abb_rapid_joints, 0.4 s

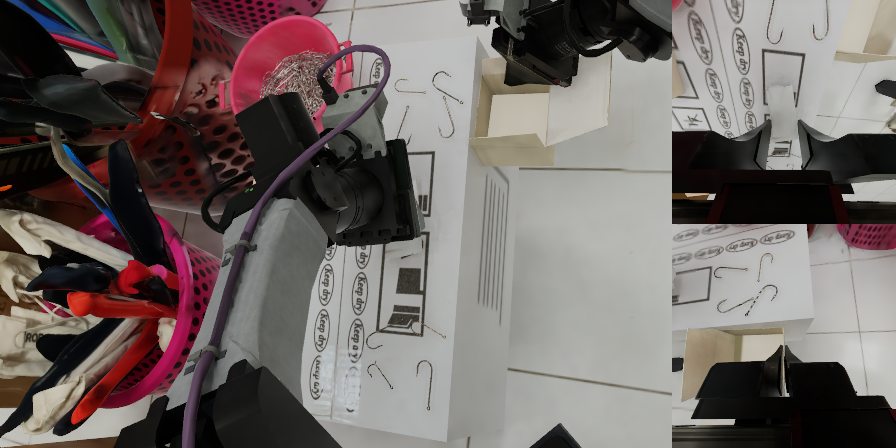R joints 4 114 33 41 -36 -18, 366 -106 -28, 59 62 -51, 67 -73 -12, 2. L joints -19 97 58 -33 9 19, 302 99 38, 24 -26 -94, -64 -76 5, 41. Camera 0 5 697, 46 20 -86, -55 -70 -46
T_ROB_R: MoveAbsJ [3.7,113.6,33.0,41.2,-35.8,-17.7], vmax, fine, tool0;
T_ROB_R: g_MoveTo 1.8;
T_ROB_L: MoveAbsJ [-18.9,97.4,58.2,-32.8,9.5,19.3], vmax, fine, tool0;
T_ROB_L: g_MoveTo 41.0;

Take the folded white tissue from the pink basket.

T_ROB_R: MoveAbsJ [3.7,113.4,33.0,41.3,-36.0,-17.9], vmax, fine, tool0;
T_ROB_R: g_MoveTo 0.3;
T_ROB_L: MoveAbsJ [-20.5,96.5,54.9,-24.3,10.8,22.1], vmax, fine, tool0;
T_ROB_L: g_MoveTo 0.0;
